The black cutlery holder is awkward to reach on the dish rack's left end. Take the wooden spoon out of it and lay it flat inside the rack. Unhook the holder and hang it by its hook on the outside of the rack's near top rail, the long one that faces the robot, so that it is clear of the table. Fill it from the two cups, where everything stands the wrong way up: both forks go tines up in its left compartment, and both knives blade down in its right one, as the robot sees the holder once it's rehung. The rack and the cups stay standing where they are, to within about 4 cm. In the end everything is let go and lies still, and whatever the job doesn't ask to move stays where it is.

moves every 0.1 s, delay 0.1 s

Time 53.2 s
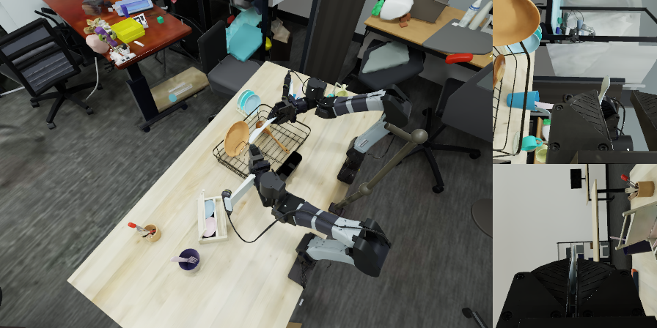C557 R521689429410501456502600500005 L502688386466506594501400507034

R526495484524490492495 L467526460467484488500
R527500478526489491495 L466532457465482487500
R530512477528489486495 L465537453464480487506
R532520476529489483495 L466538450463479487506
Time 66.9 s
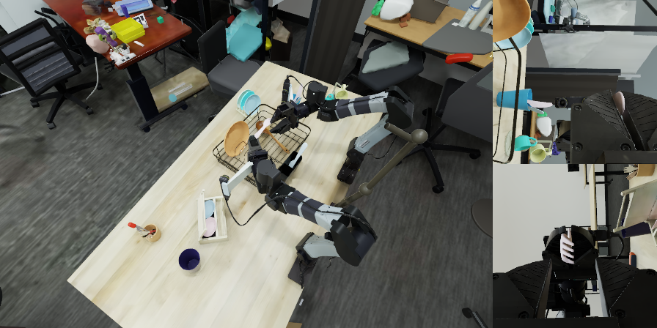C557 R522691418414502449503600499045 L503688402473501596501400501006

R486486503500504504500
R487483503500504504500
R488482502501503505500
R488483501501503505500
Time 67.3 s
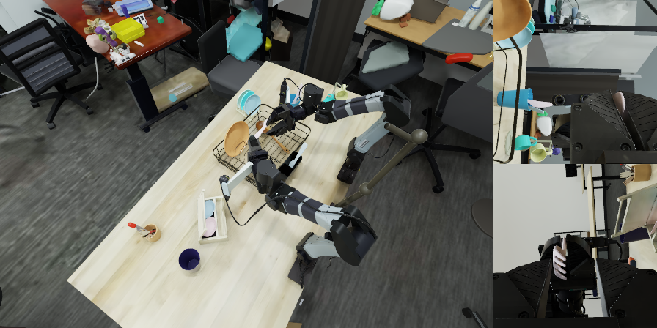C557 R518692417413503450504600499045 L503689402473501596501400501006

R487484502500502504500
R488485502500502504500
R491484503500502505500
R494484503500502505500
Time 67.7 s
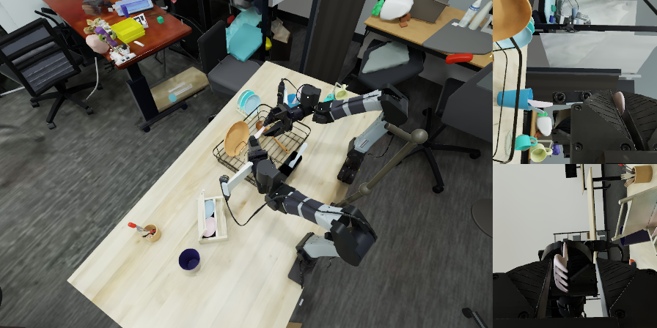C557 R516692416413503451504600499045 L503689402473501596501400501006

R496484504500502505500
R496484504500502504500
R496485504500502504500
R496485504500502504500
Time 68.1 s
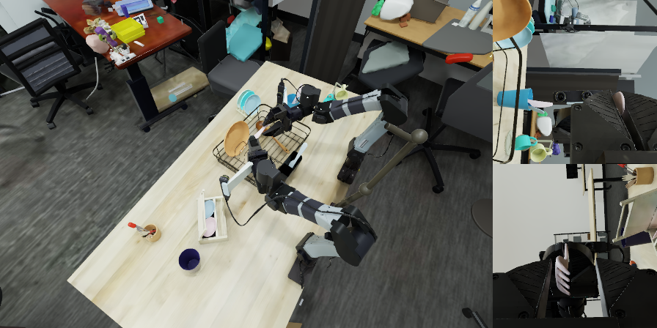C557 R515692416413502451503600499045 L503689402473501596501400501006

R497487503500502504500
R498491502
R499496501
R499498500
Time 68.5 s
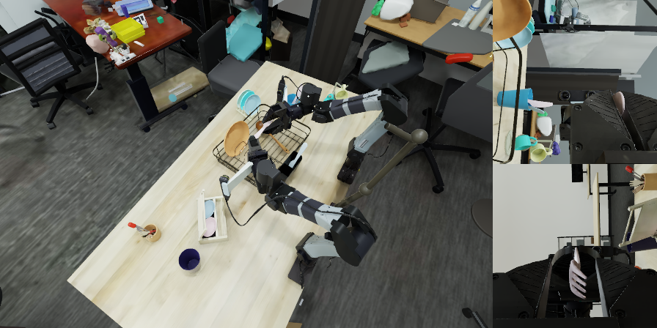C557 R514689417412500453500600499045 L503689402473501596501400501006

hold
hold
hold
hold
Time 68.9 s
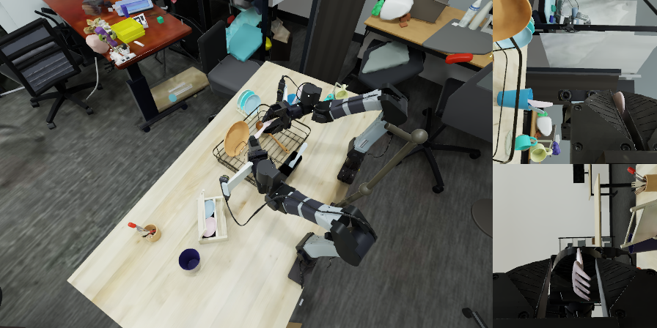C557 R514688417412499453499600499045 L503689402473501596501400501006

R500503500500499499490
R500506500500499499490
R501505500500499499460
R501504500500500500464
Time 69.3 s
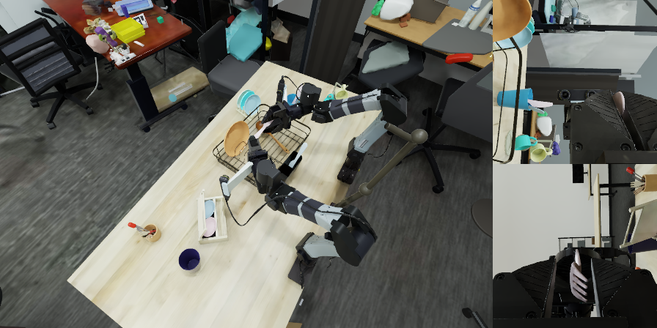C557 R514689417412500453500600499025 L503689402473501596501400501006

R502502500501500500486
R502503499501500501491
R502503499501499500491
R502503499501499500491
R502503499 L500500500500500501530
R502503500 L500500499500500501530
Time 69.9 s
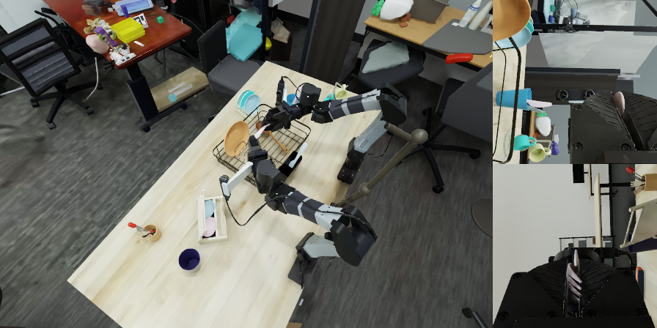C557 R514689417412499453500600498010 L503688402473501596501400501010

R502503500 L504501480500500500522
R501504500 L507501461
R510505511502500499491 L496502454500506500506
R518505521503499499491 L484501460499512500505
